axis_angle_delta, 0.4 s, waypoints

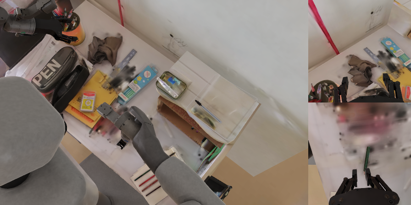R 260 30 58, -1 14 -99, 100 9 0, 17. L 362 431 238, 74 -32 -59, -40 -92 -1, 72. Camera 123 -260 1218, 25 27 -93, 73 -68 0

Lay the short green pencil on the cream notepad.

right position: 1.5 0.7 -0.2; rotation: -0.81 -0.03 -0.59 9.8; gripper: 1.8
